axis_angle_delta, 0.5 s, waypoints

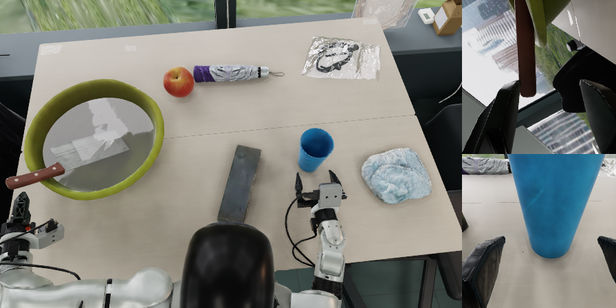R 327 -192 57, 97 15 -18, 15 -99 -1, 81. L 189 488 121, 92 31 -24, -34 34 -88, 49. Camera 2 -4 856, 42 3 -91, 7 -100 -1

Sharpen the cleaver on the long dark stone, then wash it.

right position: -0.1 -0.2 0.1; rotation: -0.67 -0.03 -0.74 0.4; gripper: 8.2
left position: 0.5 -0.7 0.1; rotation: -0.28 -0.64 -0.71 1.8; gripper: 4.9
